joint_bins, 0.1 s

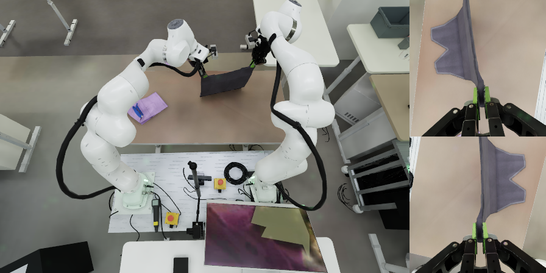R joints 11 8 -12 -86 21 88 -102, 577 -321 311, -8 34 -94, 98 22 -1, 11. L joints -36 9 -1 -88 -15 113 47, 511 -43 311, 7 -34 -94, -98 -22 1, 11. Camera -240 -25 1150, 41 -1 -91, -3 -100 0

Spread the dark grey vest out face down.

128 120 128 113 126 134 126 0 126 123 126 117 128 135 126 0
